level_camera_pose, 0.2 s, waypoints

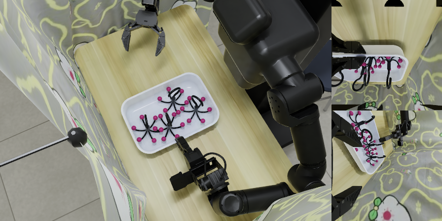R -96 1130 648, -17 42 -89, -98 -2 18, 108. L 53 1239 349, -34 64 69, -28 -77 58, 8. Camera 1316, 0 93 36, 100 0 0
R476783412483542411402498518108 L513810337466564569472423558008

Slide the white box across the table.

R480784413491542410401500510108 L513810335466564569471423557000
